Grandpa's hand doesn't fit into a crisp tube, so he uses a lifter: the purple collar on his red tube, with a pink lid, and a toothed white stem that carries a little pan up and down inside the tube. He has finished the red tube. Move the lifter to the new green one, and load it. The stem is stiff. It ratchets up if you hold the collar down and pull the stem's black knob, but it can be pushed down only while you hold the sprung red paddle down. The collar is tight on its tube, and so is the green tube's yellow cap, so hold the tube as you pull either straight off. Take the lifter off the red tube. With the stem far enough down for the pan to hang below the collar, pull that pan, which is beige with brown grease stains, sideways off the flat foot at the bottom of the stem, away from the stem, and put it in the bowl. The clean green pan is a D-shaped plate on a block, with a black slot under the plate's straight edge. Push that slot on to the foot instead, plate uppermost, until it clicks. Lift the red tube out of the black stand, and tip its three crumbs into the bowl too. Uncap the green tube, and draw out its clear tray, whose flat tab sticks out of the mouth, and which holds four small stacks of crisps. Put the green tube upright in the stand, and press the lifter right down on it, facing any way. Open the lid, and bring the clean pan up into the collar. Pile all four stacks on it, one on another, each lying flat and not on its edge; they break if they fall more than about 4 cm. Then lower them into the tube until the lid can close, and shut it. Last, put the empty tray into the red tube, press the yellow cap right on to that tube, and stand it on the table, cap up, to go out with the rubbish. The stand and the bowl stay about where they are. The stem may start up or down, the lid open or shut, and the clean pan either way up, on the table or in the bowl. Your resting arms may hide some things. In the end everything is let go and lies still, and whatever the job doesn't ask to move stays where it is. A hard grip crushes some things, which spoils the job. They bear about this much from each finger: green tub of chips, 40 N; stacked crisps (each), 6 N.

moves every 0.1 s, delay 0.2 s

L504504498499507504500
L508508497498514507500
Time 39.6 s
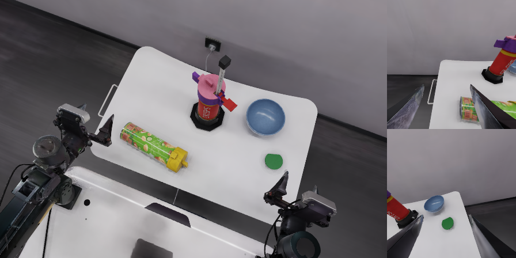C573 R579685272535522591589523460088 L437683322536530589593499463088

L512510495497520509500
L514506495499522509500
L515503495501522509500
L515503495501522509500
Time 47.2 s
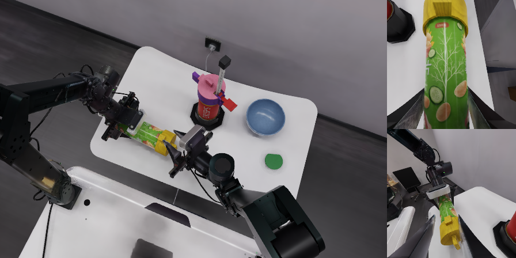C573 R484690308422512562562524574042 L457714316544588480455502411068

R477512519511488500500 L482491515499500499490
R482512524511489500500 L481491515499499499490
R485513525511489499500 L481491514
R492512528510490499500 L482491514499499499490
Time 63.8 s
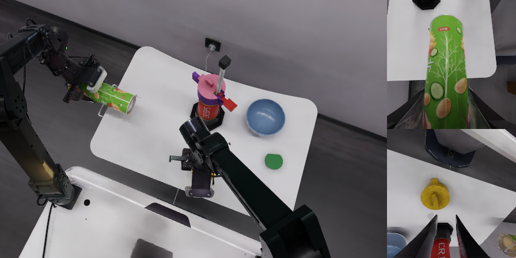C573 R502710286486599503401485508035 L429705343545588484463502407068

R466490525507505522500
R468490525507504522494
R470490525506504523494
R472490525506503523490
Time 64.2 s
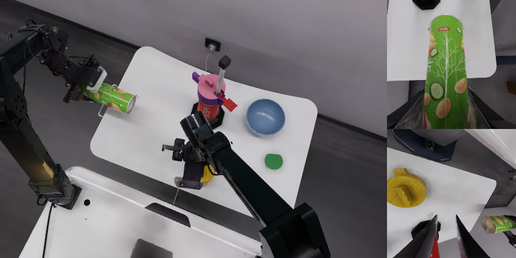C573 R491706295462592511409461511034 L429705343545588484463502407068

R473490524506503523493
R474490524506503523500
R475489524507503523500
R476489524507503524500
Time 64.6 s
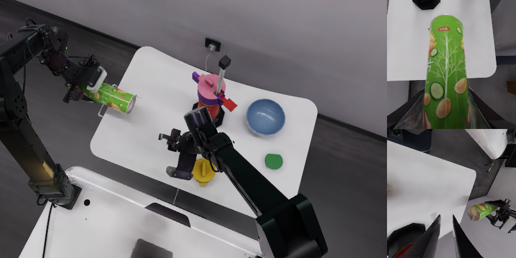C573 R482703303440578519423438511023 L429705343545588484463502407068

R477489525507502524500
R479490525507502524500
R481490524507502524500
R482490522507502524500
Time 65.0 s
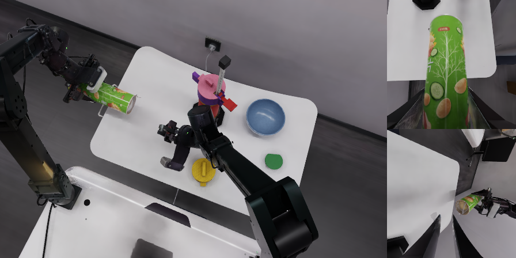C573 R474701311423558527443419509023 L429705343545588484463502407068

R483490522507501524500
R484491522507501524500
R485492522507501524500
R487492520507501523500
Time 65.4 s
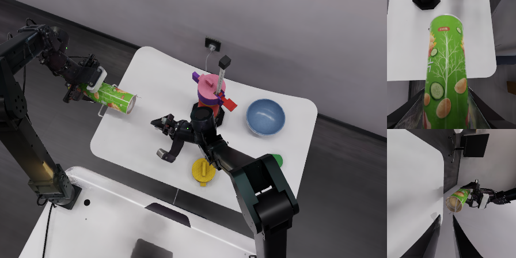C573 R468701319411533532467406505023 L429705343545588484463502407068

R489492516506501520500
R492492513505501517500
R495491507504500511500
R496492505503500509500
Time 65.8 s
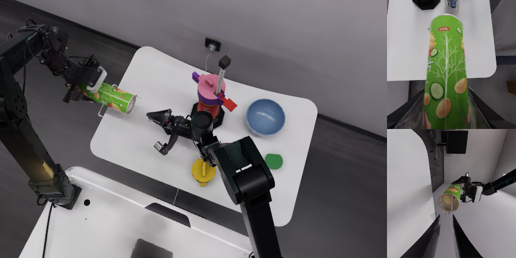C573 R465702327407509535491400500023 L429705343545588484463502407068

R496493506503500509500
R496497506503500509500
R496497505503500509500
R496496505503501509500
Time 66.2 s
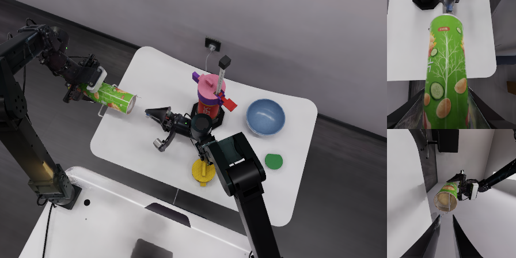C573 R464702329407499536501400498023 L429705343545588484463502407068

R496495505503501509500
R497494504502501506500
R499494502502501504500
R499494501
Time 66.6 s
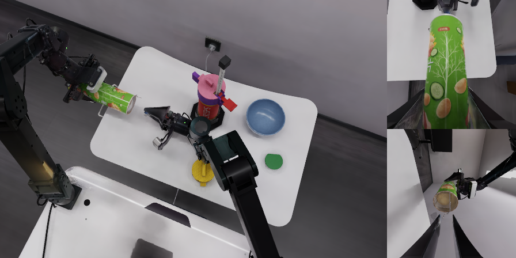C573 R462703331407490536509400497023 L429705343545588484463502407068

R499495500
R500496500
R499496500
R499496500
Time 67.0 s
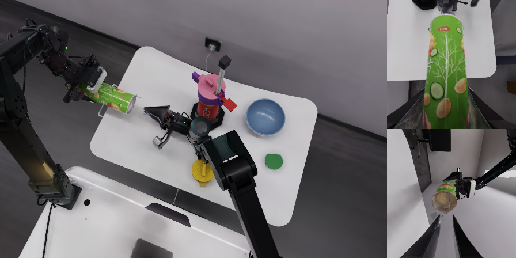C573 R462702331407489536511401496023 L429705343545588484463502407068

R499496500
R499496500
R499496500
R499497499
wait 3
